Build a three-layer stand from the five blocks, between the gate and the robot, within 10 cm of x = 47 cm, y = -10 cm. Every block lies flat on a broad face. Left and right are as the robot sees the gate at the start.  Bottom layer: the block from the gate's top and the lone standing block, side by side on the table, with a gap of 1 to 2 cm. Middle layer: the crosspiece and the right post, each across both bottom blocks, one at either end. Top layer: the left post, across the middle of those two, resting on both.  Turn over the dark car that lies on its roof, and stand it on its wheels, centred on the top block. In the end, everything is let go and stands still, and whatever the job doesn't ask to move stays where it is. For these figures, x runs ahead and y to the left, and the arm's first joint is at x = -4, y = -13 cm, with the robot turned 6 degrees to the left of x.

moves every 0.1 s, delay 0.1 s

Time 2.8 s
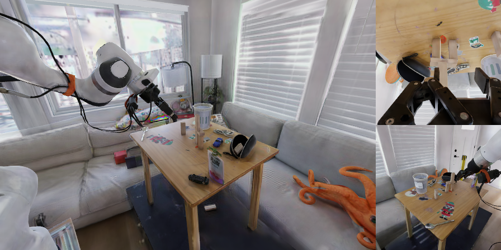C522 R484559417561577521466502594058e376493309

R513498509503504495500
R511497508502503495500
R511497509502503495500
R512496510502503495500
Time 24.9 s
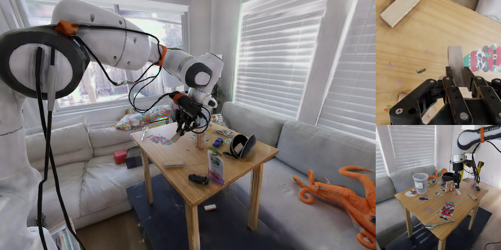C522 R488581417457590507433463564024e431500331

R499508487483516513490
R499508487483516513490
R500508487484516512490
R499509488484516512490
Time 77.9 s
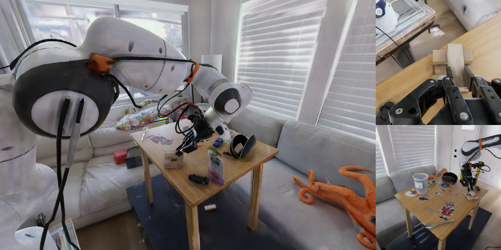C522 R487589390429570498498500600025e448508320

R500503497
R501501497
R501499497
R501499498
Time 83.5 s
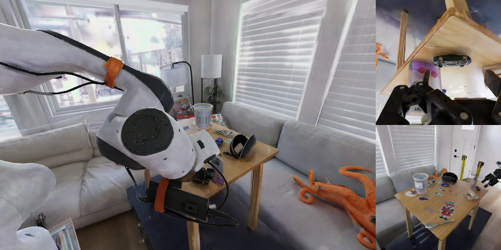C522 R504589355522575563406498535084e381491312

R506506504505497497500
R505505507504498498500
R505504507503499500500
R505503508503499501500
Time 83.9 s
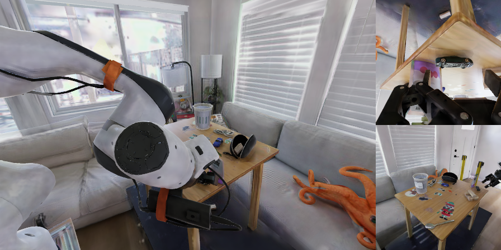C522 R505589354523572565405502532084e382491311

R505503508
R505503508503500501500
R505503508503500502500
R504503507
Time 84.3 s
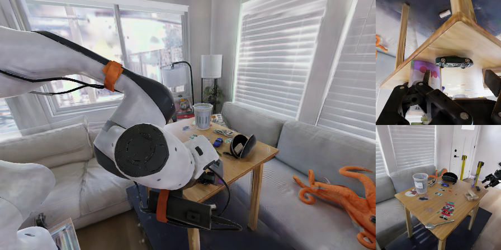C522 R505590354523571566405502532084e382491311

R505501505
R505499503
R503498502
R501498501
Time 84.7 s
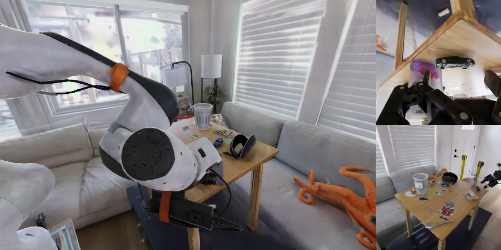C522 R506591355522571567405500532084e385491311

R499498501
R498499501
R498499500
R498499500
R498499500
R498499500
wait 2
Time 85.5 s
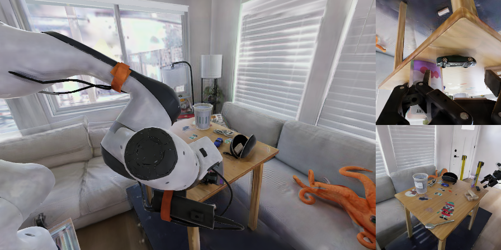C522 R506590356522571567405499532084e386491311

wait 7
R499501499
R499501499
R499503500
R499504501
R501508505
R502512509
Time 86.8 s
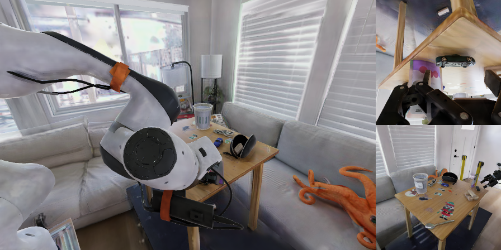C522 R506590356522570567405499532084e385491311

R504515513499501499500
R506518514
R507519513
R508518511
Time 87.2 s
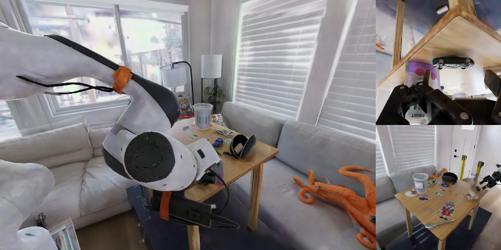C522 R505592359522570568405499532084e386491311

R508517509
R509515508
R509514508
R509513507
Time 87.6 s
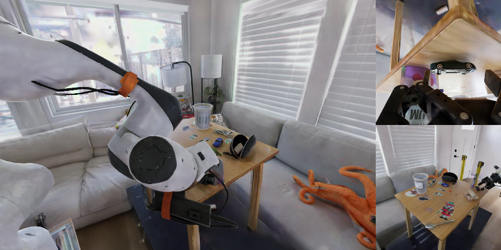C522 R505596361522570568405499532084e389490311

R509512507
R509509505
R509507504
R509506504
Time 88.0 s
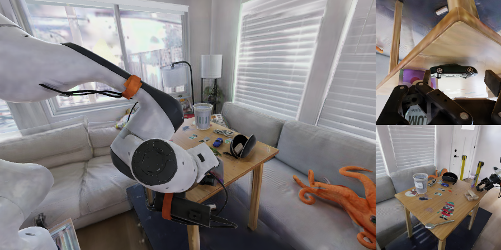C522 R505597362522570568405499532084e391490312

R509505504
R509505504
R507505503
R506504502
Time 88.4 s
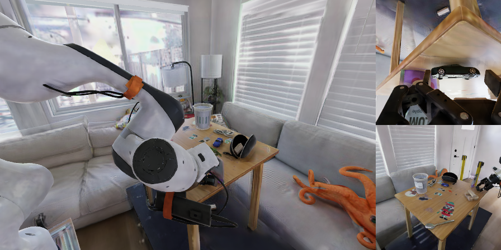C522 R506598363523571567405500532084e391490312

R504502501
R502500500
hold
hold
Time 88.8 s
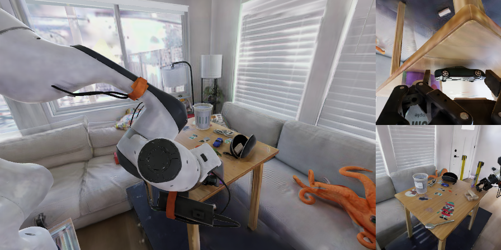C522 R508599363523571567405500532084e394490312

R499499499
R498499499
R498499499
R498499499
R498499499
R498499499
R498499499
R498499499
R498499499
R498499499
R498500499
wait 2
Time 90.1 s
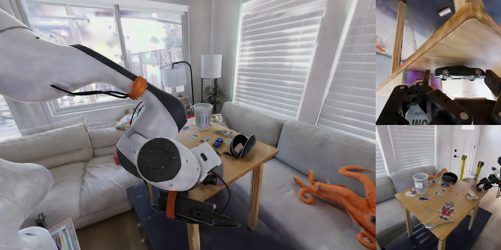C522 R508599363523571567405501532084e393490312

hold
hold
hold
hold
R501499500501501500460
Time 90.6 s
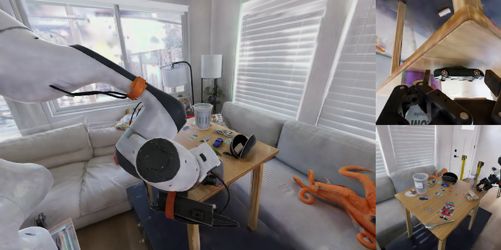C522 R507599363523571567405500533084e393490312

R501499500501501500460
R500499500500500500460
R500500500500500500460
R500500500500500500460
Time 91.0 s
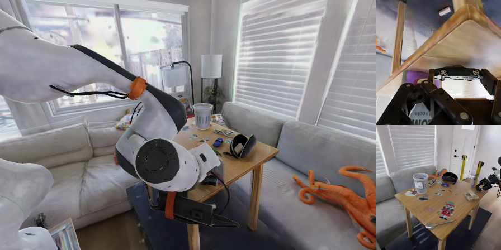C522 R508599363524570567406500533073e393490312

R500500500500500500460
R498498499
R497495498
R494490497498499500490
R491485496497499501490
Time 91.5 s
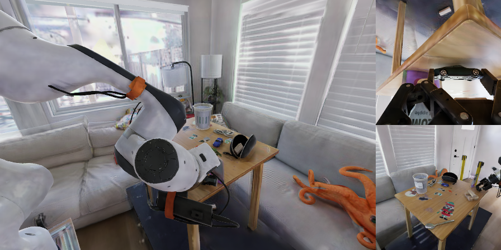C522 R508598363524570567406501533073e392490312

R487484495492498502490
R484484495488497503490
R484489497482496504490
R485494499478495504490
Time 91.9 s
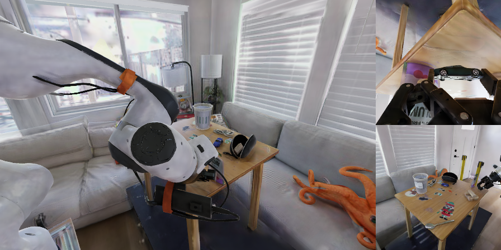C522 R506594362523575562405504531073e387491312

R487499499475495505490
R491501499474495505490
R494500498474496504490
R496500498474496504490
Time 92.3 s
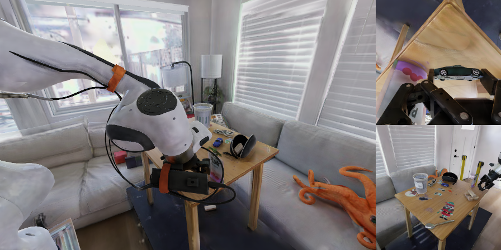C522 R501594362518588543403508523073e381492315

R496499497473496505490
R496499497473496505490
R497498497473496504490
R499498498473496504490
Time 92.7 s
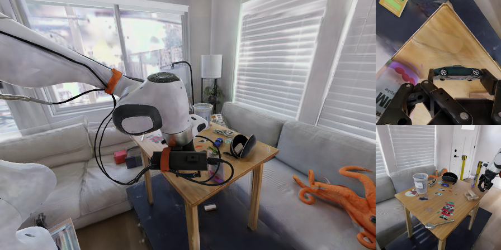C522 R498594362514597520402511514073e380492319

R499498498473496504490
R500498499473497504490
R502499500473497504490
R503498501473497504490
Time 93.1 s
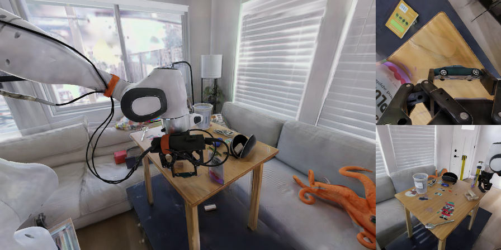C522 R495594361511599493401512504073e382492323

R503498502473496504490
R504497503474496504490
R505497504474496503490
R505497505474497503490
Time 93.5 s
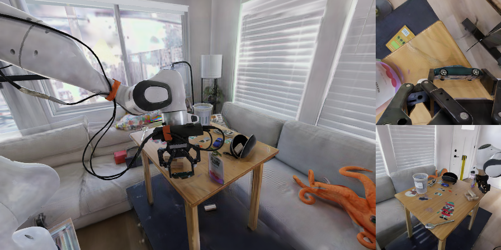C522 R493595360510594466401508495073e388492326

R505496505475497502490
R506496507476497502490
R507496508479497502490
R508497509482498502490
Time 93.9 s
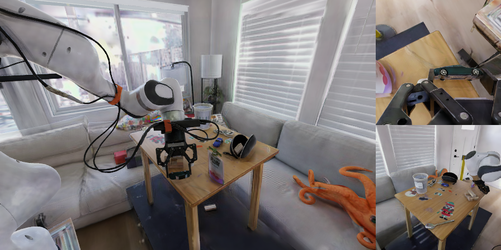C522 R490594359511580442401503487073e400492326

R510498509487499501490
R511499509492500501490
R510499509496501500490
R509497509
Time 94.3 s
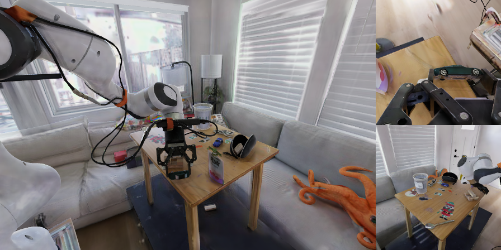C522 R490594359510571431401498483073e413493325

R508495509
R508494508499501497490
R507496507499501497490
R506501506
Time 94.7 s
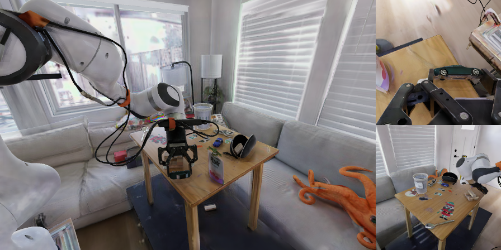C522 R491594360510571430401498484073e418494324

R504507504
R503510502
R503511502
R502510501
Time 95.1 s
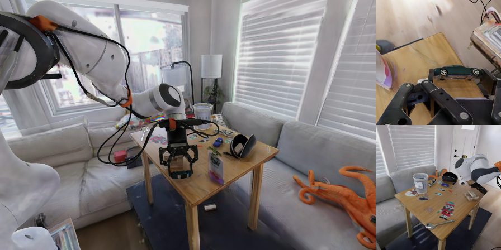C522 R492596361510570430401499484073e421494324

R502508501
R502507500
R503507500
R503505500
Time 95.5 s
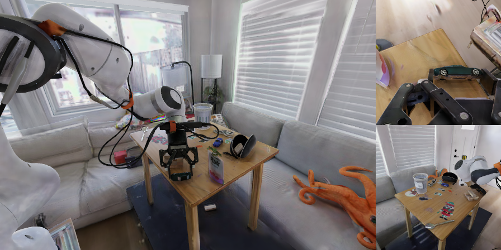C522 R492598362510570430401498485073e423495323

R503504499
R503502499
R503501499
R503501499
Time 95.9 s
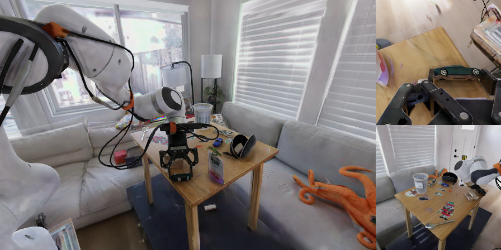C522 R492599362510570430401498485073e424495323

R503501499
R502501499
hold
hold
hold
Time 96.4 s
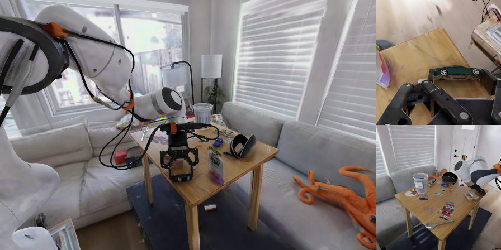C522 R492599361510570429401499485073e424495323

hold
R501501501501499499516
R501500501501499499516
R500500501501499500516
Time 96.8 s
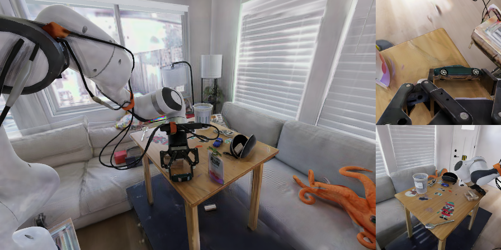C522 R492599361510570429401499485076e424495323

R500500500500500500509
R500497499
R500495499
R500489499501500500500
R500482499502500500500
R500479499507500501500
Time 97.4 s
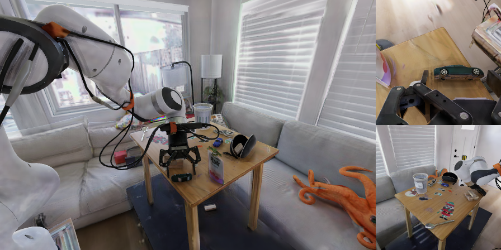C522 R492598362511570430401500485089e423495323

R498477498511500503500
R498481495517500504500
R497486491520500504500
R497490488523499503500
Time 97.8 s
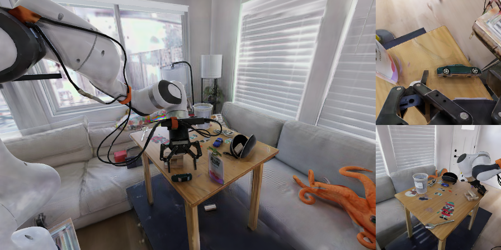C522 R493595364508579439401499485089e413493324

R496493487524499502500
R496495487524499502500
R494496490524499502500
R493498493525499503500
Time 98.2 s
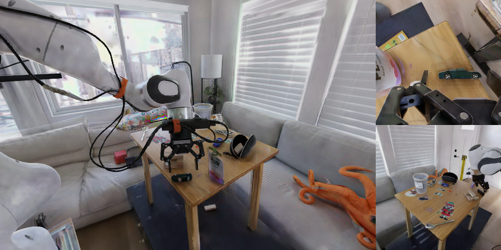C522 R494593362505592461401499486089e396491325

R493500495526499503500
R493501497526498503500
R494501497527498503500
R493502499527498504500
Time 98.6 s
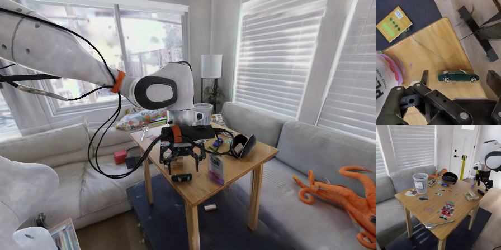C522 R494592360502599486401500486089e388491323

R494501499527498504500
R494501500527499504500
R495501501527499503500
R495501502527499503500
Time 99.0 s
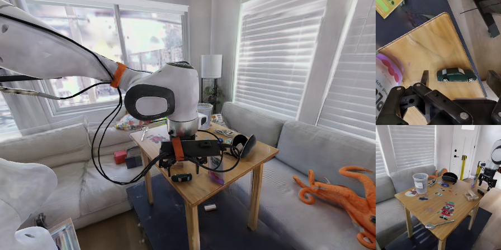C522 R494592359497599512401499487089e385491319

R495501503527498503500
R495500503525498502500
R496500504523498502500
R495500506518498502500
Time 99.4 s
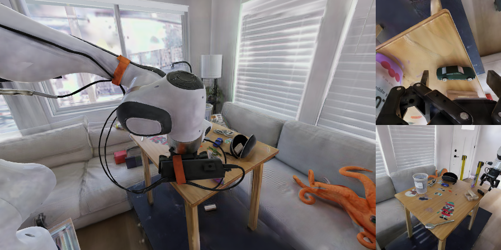C522 R494592357495593536401500487089e385491315

R495500507514498502500
R494500508509498502500
R495499509506498502500
R495499509505497502500
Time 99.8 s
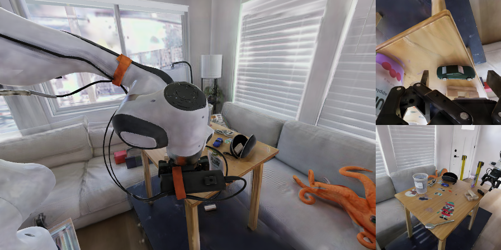C522 R494592357495589546401501488089e386491313

R495499508505497502500
R495499508504498502500
R497500505503498501500
R499500503
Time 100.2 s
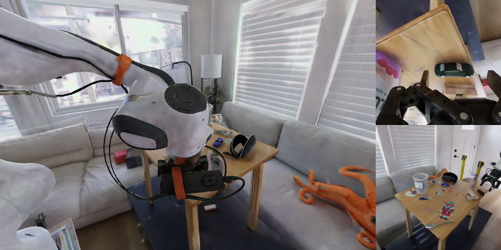C522 R493592358493587548401500486089e386491313

hold
hold
hold
hold
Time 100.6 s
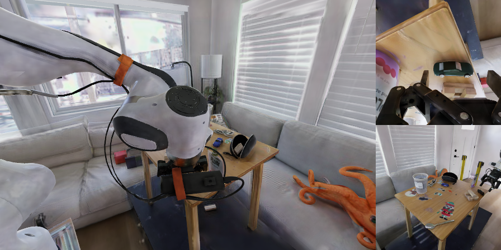C522 R492592359493587549401500485089e386491313

hold
R501502502
R500506504500501500500
R500511507
R500515508
R500517508499502499500
R501517507
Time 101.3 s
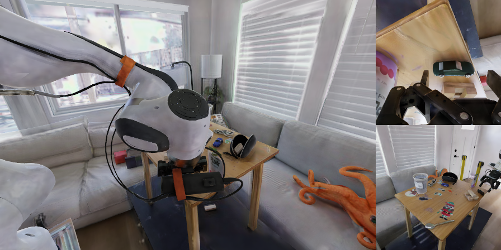C522 R492593361491586550401499485089e388490313

R501516506499502498500
R501513504498502498500
R501512503498502498500
R500512503498502498500
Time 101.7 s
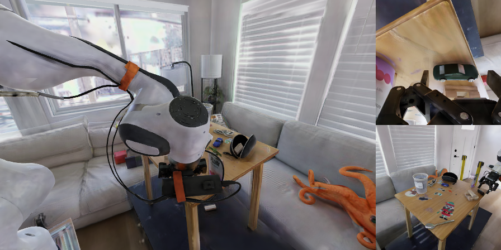C522 R492597362491586551401498486089e390490313

R500512503498502498500
R500511502498502498500
R501509501498502498500
R501507500498502498500
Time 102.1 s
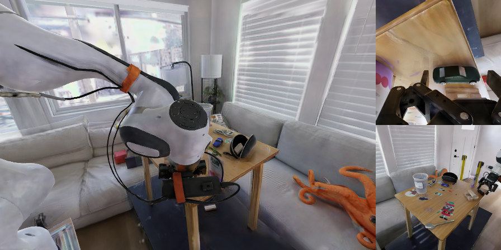C522 R492598363491586551401498486089e390490313

R501506500498502497500
R501505500498501497500
R501505500498501498500
R500504500
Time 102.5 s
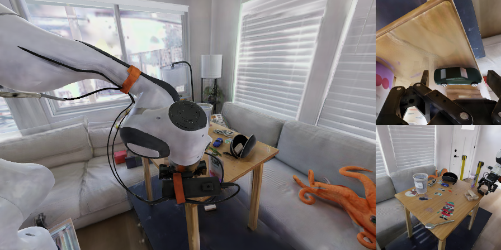C522 R492599364492586550401499487089e391490313

R499502499
hold
hold
hold
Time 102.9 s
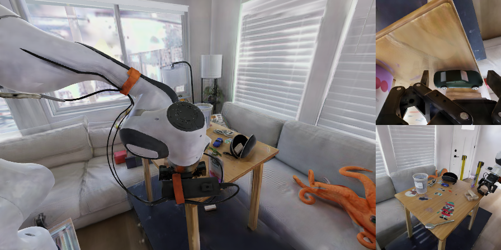C522 R492600364493587549401500487089e390490313

hold
hold
hold
hold
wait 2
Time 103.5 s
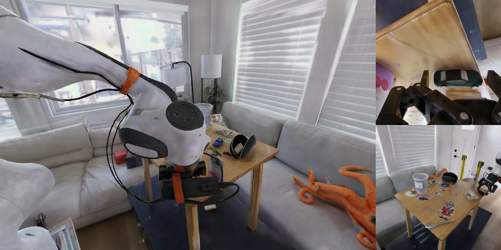C522 R492600363494587549401500487089e390490313

hold
hold
hold
R500500500500500500460
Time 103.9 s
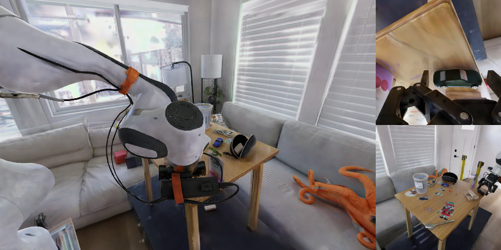C522 R492600363494587549401500487089e390490313

R500500500500500500460
R500500500500500500460
R500500500500500500460
R500500500500500500460
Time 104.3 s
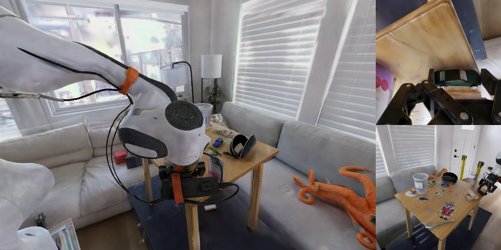C522 R492600363494587549401500488073e390490313

R500500500500500500460
R500497500500500500460
R500494500
R500485500
R500476500
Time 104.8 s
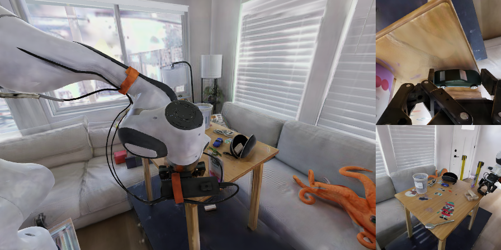C522 R492599363494587549401500488073e389490313

R499468501498500500490
R499464501496499500490
R498468503489499500490
R497475505483499499490
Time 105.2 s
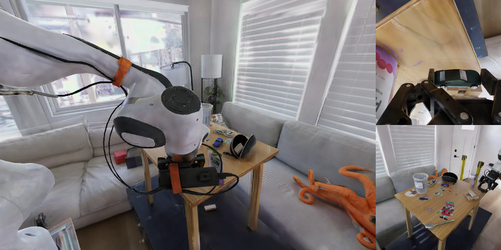C522 R492592364495587549401501489073e385491314

R496484509477500499490
R496489511474500499490
R497492511473501499490
R498493510472501499490
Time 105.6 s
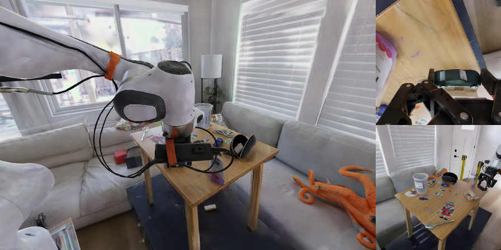C522 R490587368497596529401500489073e381492316

R500493508472501499490
R502493508471502499490
R505493508472502499490
R507493510472502500490
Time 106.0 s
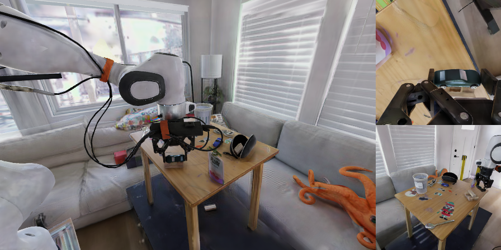C522 R486586372501600501400501490073e381492319

R508493511472502500490
R509493512473502500490
R510492514473502500490
R510492515473502500490
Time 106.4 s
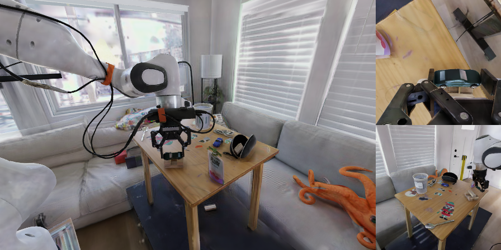C522 R484585375504596471400502492073e389492323

R511491517474503500490
R511492519475503500490
R512493520475504500490
R512495522475504501490
